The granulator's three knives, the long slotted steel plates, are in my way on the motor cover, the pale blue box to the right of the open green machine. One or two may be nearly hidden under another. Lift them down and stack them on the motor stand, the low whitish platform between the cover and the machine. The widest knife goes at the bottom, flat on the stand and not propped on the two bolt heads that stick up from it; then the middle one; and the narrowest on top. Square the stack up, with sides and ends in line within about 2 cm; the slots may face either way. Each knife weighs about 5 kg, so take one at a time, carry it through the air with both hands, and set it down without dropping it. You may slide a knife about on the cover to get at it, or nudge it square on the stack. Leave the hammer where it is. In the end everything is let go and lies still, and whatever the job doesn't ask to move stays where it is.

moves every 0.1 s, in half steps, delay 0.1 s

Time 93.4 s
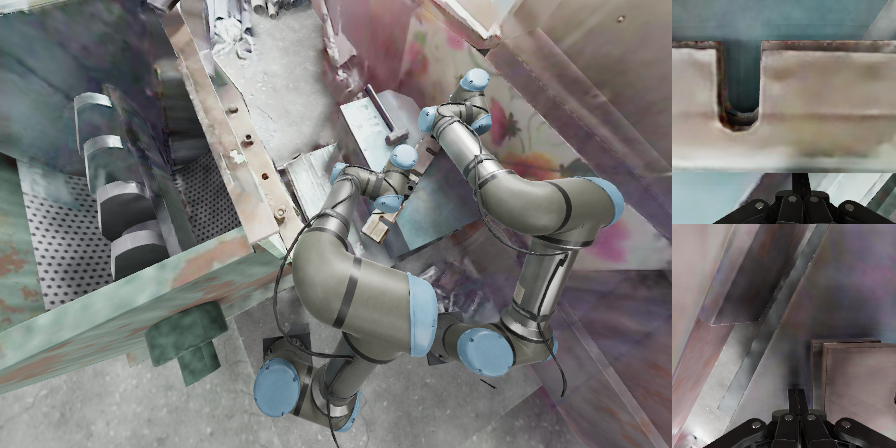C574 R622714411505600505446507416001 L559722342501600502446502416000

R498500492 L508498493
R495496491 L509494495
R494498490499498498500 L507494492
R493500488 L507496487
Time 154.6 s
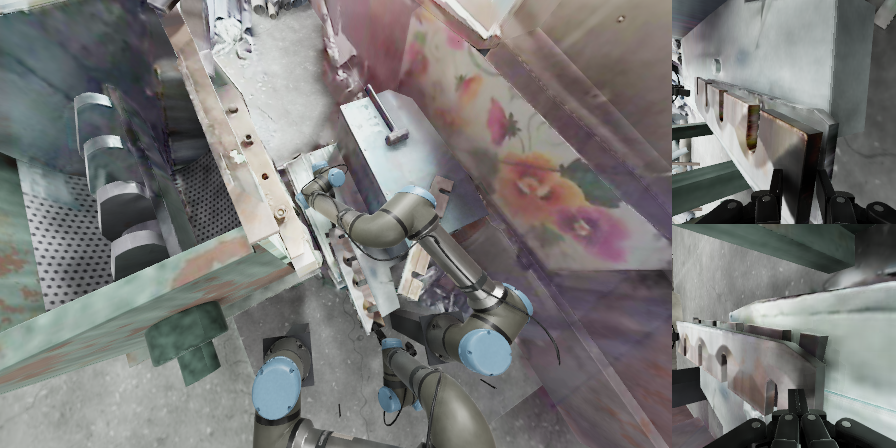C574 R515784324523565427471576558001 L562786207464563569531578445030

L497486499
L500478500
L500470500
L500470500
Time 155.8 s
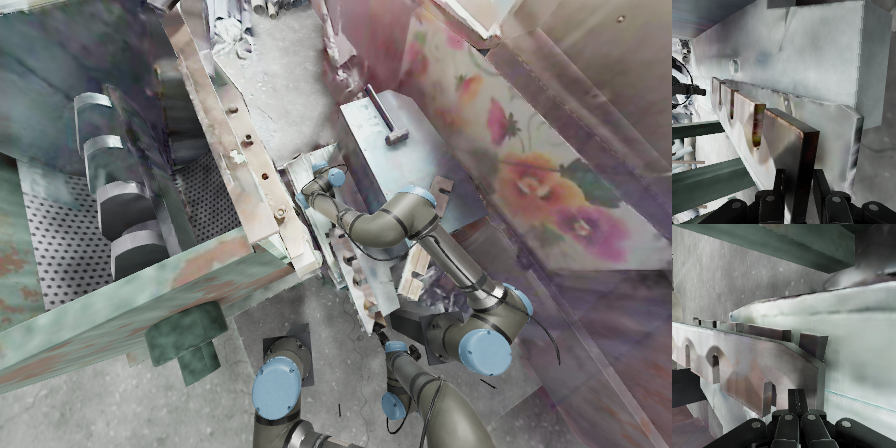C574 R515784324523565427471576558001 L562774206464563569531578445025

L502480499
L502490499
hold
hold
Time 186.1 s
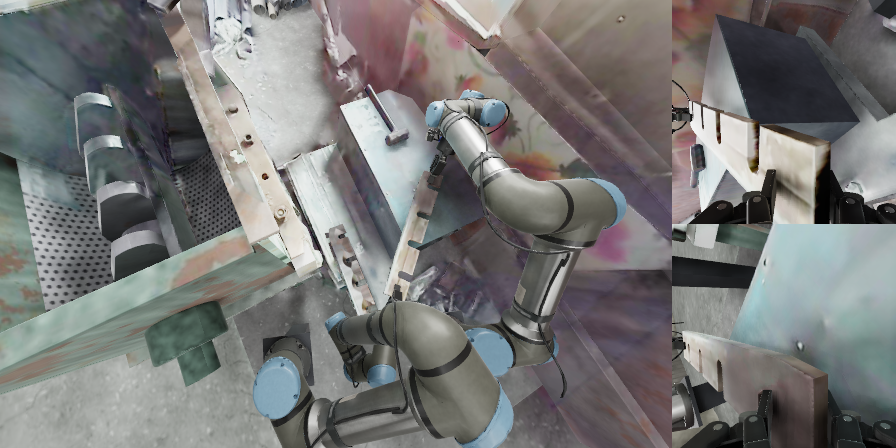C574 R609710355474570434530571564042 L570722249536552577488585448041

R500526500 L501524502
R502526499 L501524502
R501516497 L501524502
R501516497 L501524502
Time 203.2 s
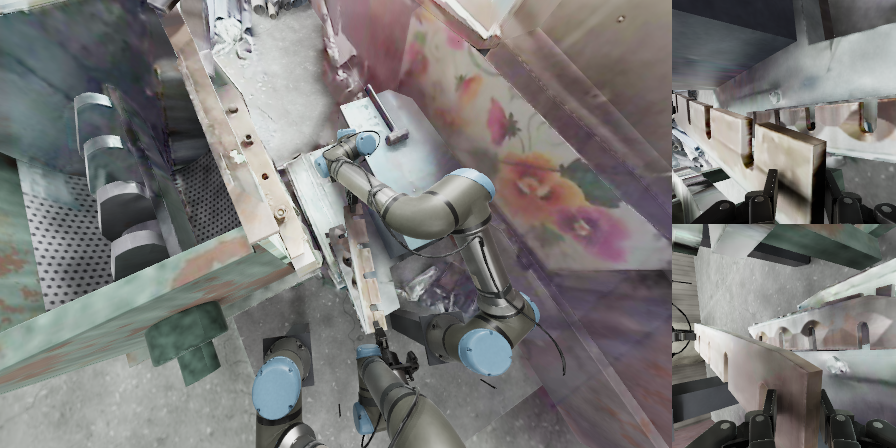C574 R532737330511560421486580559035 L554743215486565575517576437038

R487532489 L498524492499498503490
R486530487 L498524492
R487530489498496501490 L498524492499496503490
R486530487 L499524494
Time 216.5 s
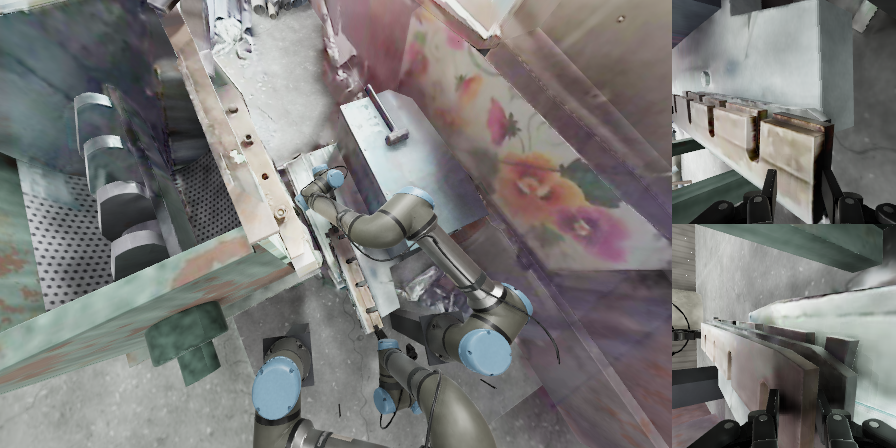C574 R518783318525557422473582551031 L563784205470568567526573437040

R495500512
R496498514
R494500515
R495498512
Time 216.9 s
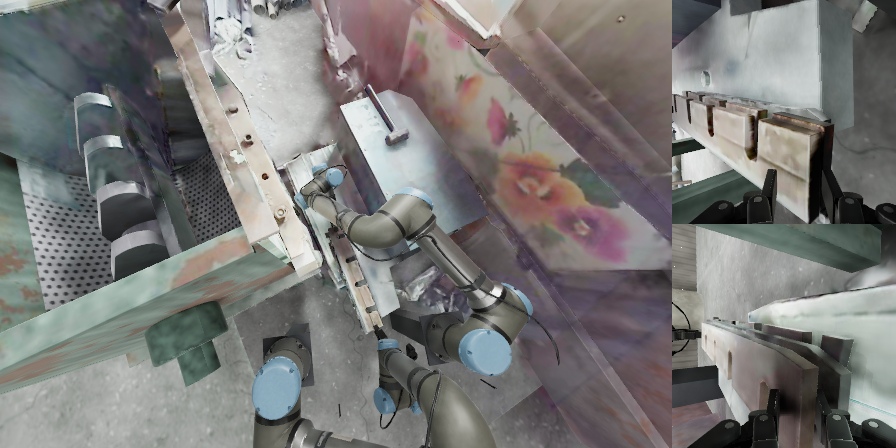C574 R517783320525557422473582551030 L563784205470568567526573437040

R496500509
R496498509502500499514
R496498509502500499506
R494498510502500499506
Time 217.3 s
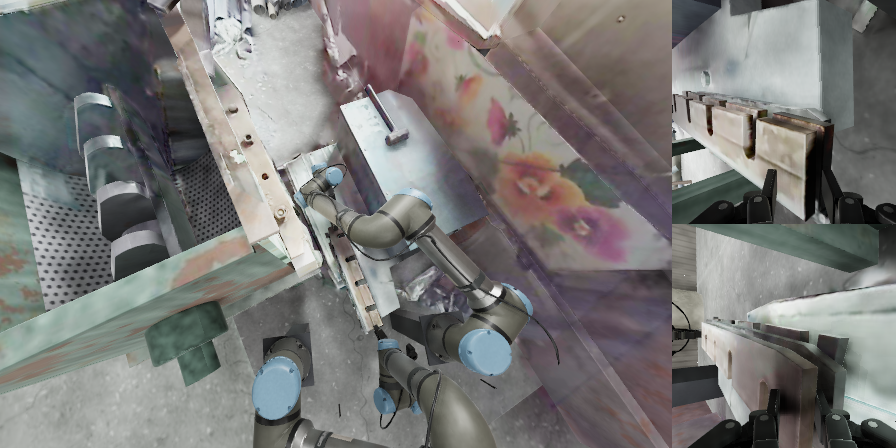C574 R517783321525557422473582551033 L563784205470568567526573437040

R497500506
R500500500
hold
R501512497
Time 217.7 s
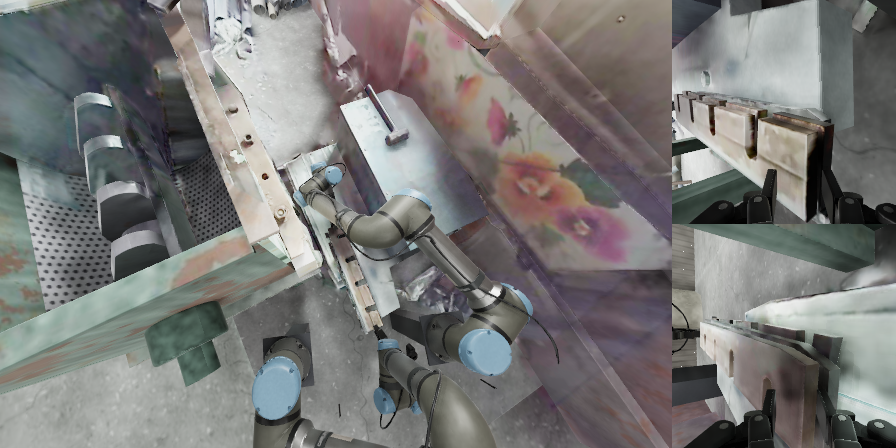C574 R516783322525557422473582551036 L563784205470568567526573437040

R497510504
R497510504
R504494500
R504496503
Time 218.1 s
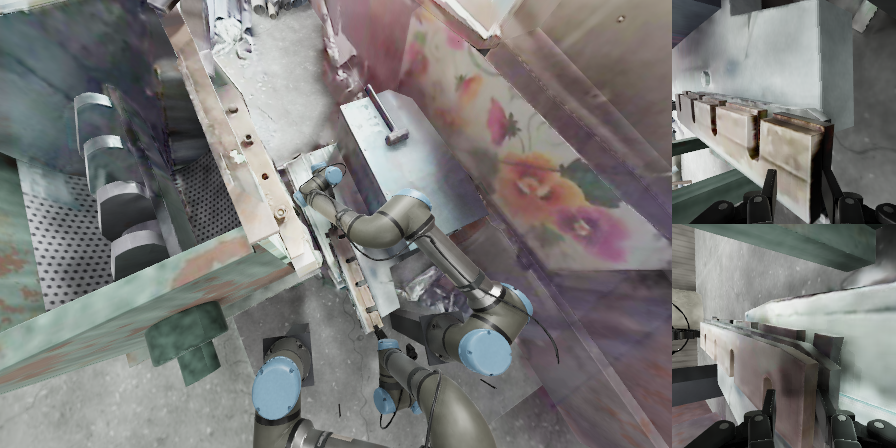C574 R516783322525557422473582551036 L563784205470568567526573437040

R504494500
hold
hold
hold
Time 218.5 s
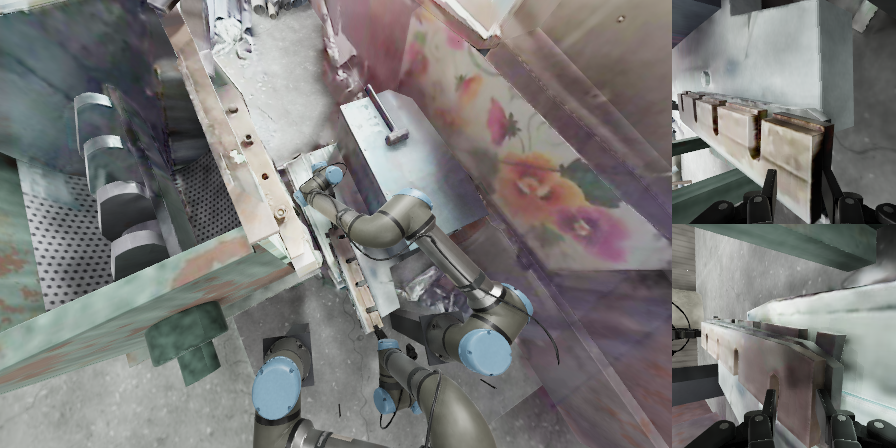C574 R517782322525557422473582551036 L563784205470568567526573437040

R498502505 L503498496
R496500509 L504498491
R495492512 L507490487
R497486511 L508482486
R497472511500500500530 L505466488502500499525
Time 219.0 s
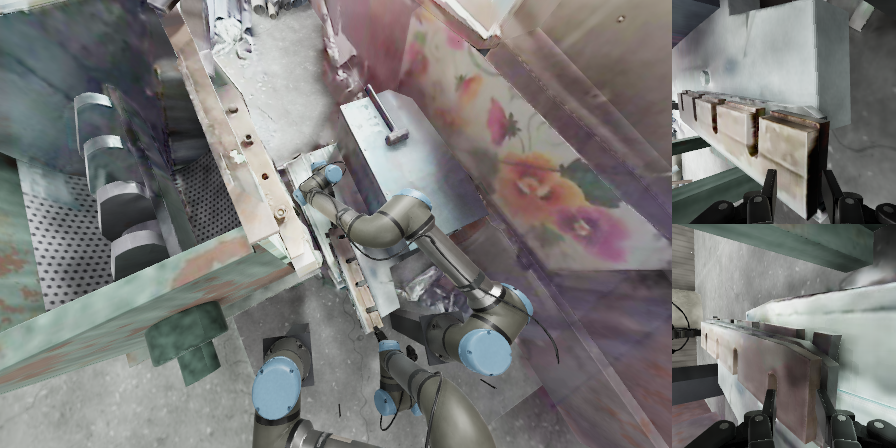C574 R516781324525557422473582551036 L563783204469568567526573437040

R499462510500500500530 L498458488500500500525
R498446508500500500529 L487444489500500500524
R498438505500500500517 L482438487499500498513
R499436503500500500505 L477436488
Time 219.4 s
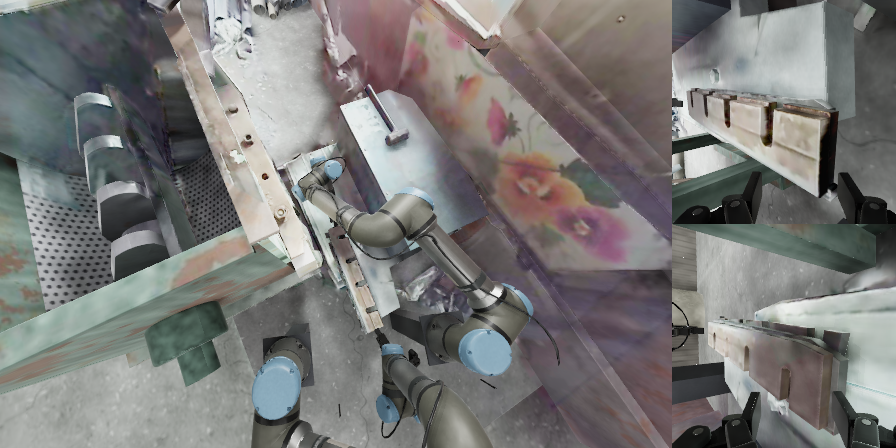C574 R515774325525557422473582551063 L562776201469568567526573437064

R500440500 L477440488
R500450500 L481450490
R500458500 L485458494
R500476500 L494476497
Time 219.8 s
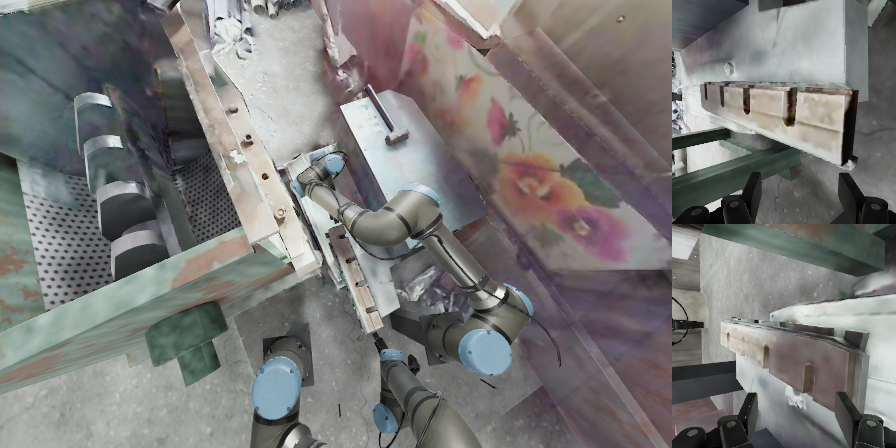C574 R515765325525557422473582551066 L558766199470568567526573437065

R500488500 L497488499
hold
hold
hold
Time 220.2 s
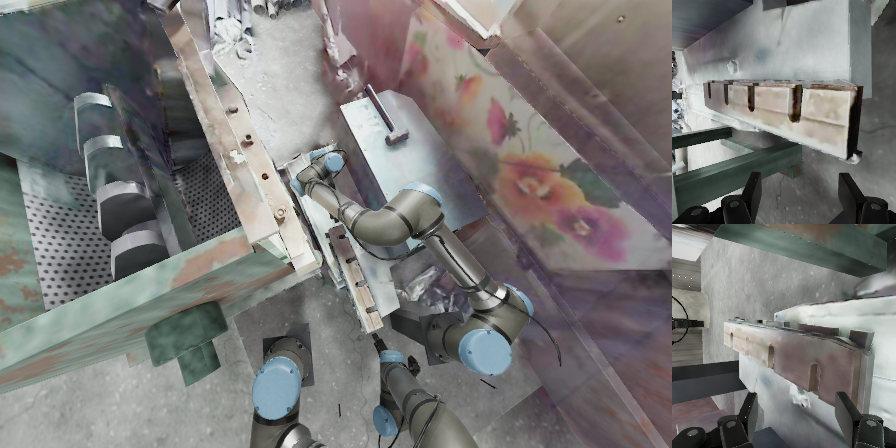C574 R515763325525557422473582551066 L557764199470568567526573437065

hold
hold
hold
hold
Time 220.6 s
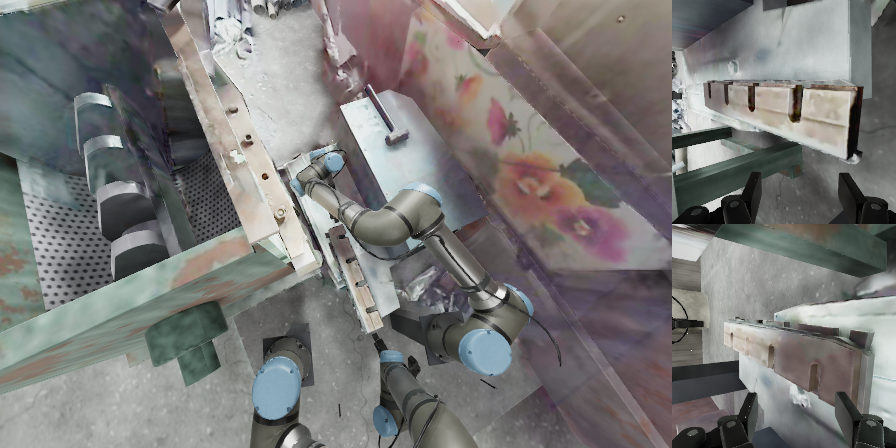C574 R515762325525557422473582551066 L557764199470568567526573437065

hold
hold
hold
hold
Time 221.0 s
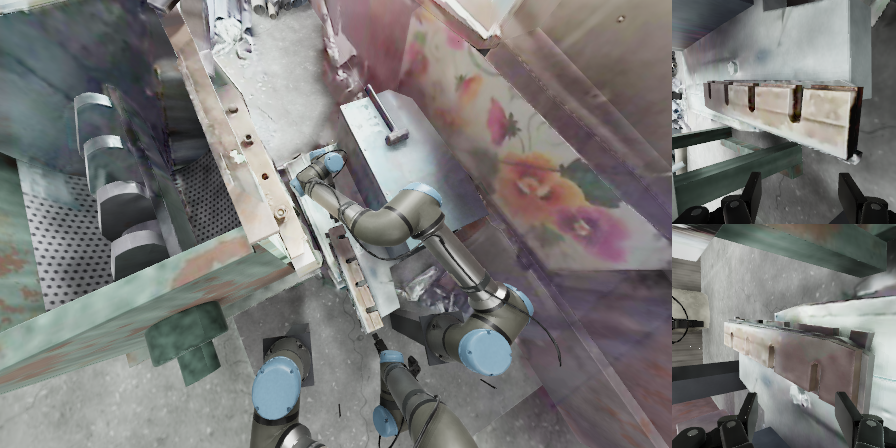C574 R515762325525557422473582551066 L557764199470568567526573437065

hold
hold
hold
hold
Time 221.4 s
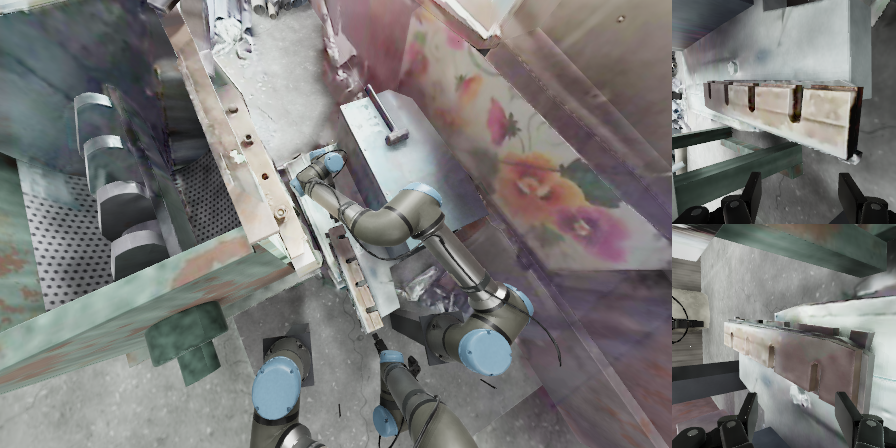C574 R515762325525557422473582551066 L557764199470568567526573437065

done
